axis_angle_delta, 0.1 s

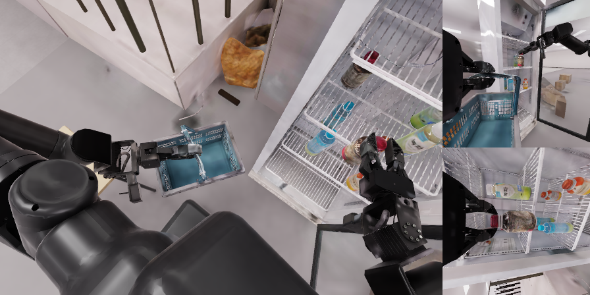R 515 -124 423, 89 32 -31, -34 94 0, 36. L 233 238 298, 75 -64 -19, -15 12 -98, 15. Camera 123 51 937, 24 20 -95, 64 -77 0

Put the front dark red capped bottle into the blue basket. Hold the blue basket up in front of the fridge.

right position: -4.3 0.8 -1.6; rotation: 0.05 -0.05 1.00 9.0; gripper: 0.0
left position: 2.3 -4.0 0.5; rotation: 0.01 -0.08 -1.00 11.6; gripper: 0.0
